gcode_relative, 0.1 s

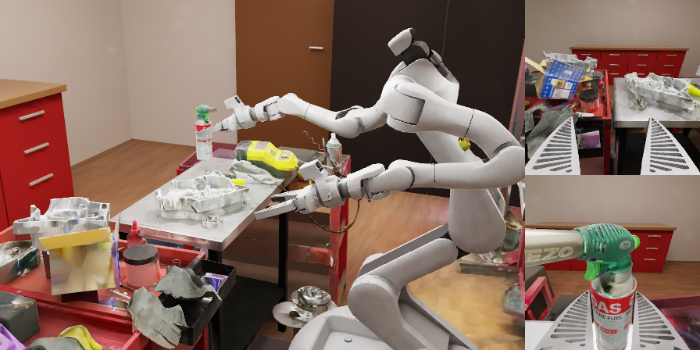R 860 -349 165, 92 2 -38, 2 -100 -1, 71. L 338 261 147, 93 0 -37, 0 -100 1, 119. Camera -211 1664 797, 35 -87 -34, -93 -37 0

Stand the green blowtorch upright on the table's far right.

T1 G91 G1 X-0.6 Y-2.6 Z-6.2 A0.1 B0.0 C-0.6 S29.7
